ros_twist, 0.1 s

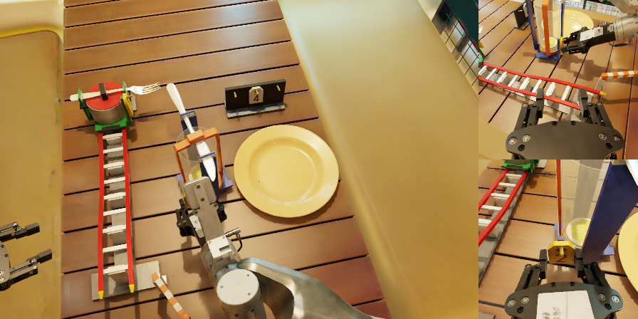R 440 105 87, 87 21 -45, 23 -97 0, 34. L 360 344 211, 39 -84 -37, -91 -42 0, 43. Camera 113 78 809, 49 -9 -87, -18 -98 0

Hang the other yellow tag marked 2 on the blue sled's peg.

right_twist: {linear: {x: -0.093, y: -0.022, z: 0.063}, angular: {x: 0.00, y: 0.00, z: 0.00}}
right_gripper: {position: 0.046}
left_twist: {linear: {x: 0.000, y: 0.000, z: 0.000}, angular: {x: 0.00, y: 0.00, z: 0.00}}
left_gripper: {position: 0.043}
